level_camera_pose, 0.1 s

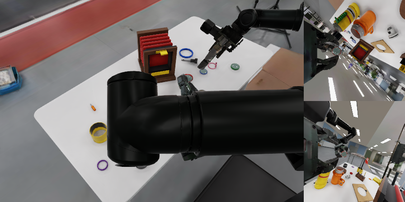R 196 559 644, -64 0 -77, -27 94 22, 57. L 131 578 577, -1 17 98, -65 -75 13, 40. Camera 789, 0 77 63, 100 0 0
R549640411436500423473594522057 L533645394499517598435425513040

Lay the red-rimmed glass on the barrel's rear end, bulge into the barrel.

R549640411436500423474594522056 L536644396500512599433426509000
